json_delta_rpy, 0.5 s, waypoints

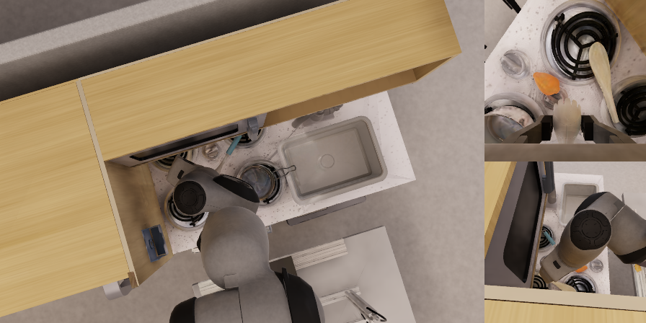R 414 2 69, 13 -15 -98, 73 69 -1, 33. Camera 348 -59 1348, 7 -2 -100, -29 -96 0

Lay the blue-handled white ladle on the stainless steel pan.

{"arm": {"position": {"x": -62.5, "y": -28.9, "z": 7.0}, "rotation": {"roll": 1.4, "pitch": 3.7, "yaw": 1.3}, "grip": 0.00}}
